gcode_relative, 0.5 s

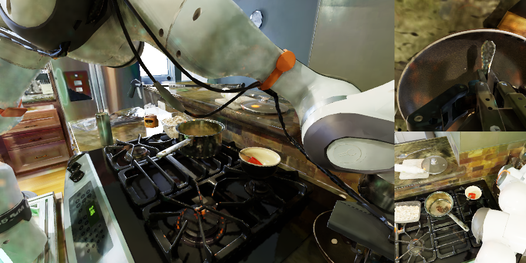R 574 -501 30, 16 5 -99, -17 99 2, 8. Camera 170 -539 394, 53 77 -36, 82 -57 -1

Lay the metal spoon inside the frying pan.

G91 G1 X0.2 Y0.0 Z0.3 A0.0 B0.0 C0.0 S0.0
